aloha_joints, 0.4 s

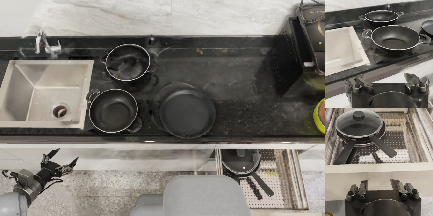R joints 26 -62 -121 115 39 5 -10, 71 -441 230, 62 -1 -78, -1 -100 0, 51. L joints 137 -51 -110 -124 -56 32 47, 298 441 535, 76 -31 -58, -37 -93 1, 88. Camera 25 33 1555, 43 2 -90, 1 -100 -2
[2.384, -0.889, -1.928, -2.159, -0.985, 0.558, 0.824, 1.00, 0.460, -1.087, -2.114, 2.015, 0.675, 0.079, -0.178, 0.58]

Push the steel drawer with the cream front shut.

[2.384, -0.889, -1.928, -2.159, -0.985, 0.558, 0.824, 1.00, 0.654, -0.920, -2.099, 2.074, 0.790, -0.155, -0.050, 0.57]
